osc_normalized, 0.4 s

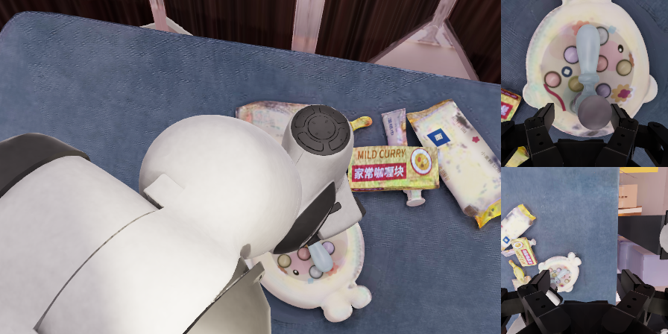R 328 -254 501, 1 3 -100, -100 3 0, 85. L 509 -12 93, 1 -1 -100, -64 77 -1, 66. Camera 202 11 1068, 35 7 -93, 20 -98 0

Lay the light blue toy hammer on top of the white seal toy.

[0.000, 0.000, 0.000, 0.000, 0.000, 0.000, -1.00, 0.004, 0.003, 0.369, 0.000, 0.003, 0.001, -1.00]
